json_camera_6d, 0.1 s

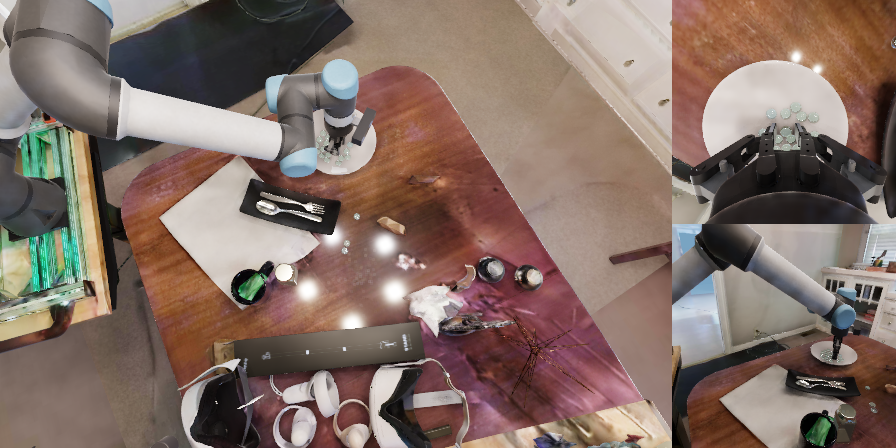R 7 -222 1014, -1 27 96, -42 87 -25, 30. Camera 948, 0 -27 -96
{"arm": {"position": [0.007, -0.222, 1.014], "rotation": [0.907, 0.406, -0.107, -0.420, 0.873, -0.249], "gripper": 0.030}}

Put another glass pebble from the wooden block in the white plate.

{"arm": {"position": [0.007, -0.225, 1.003], "rotation": [0.908, 0.406, -0.107, -0.419, 0.873, -0.248], "gripper": 0.030}}
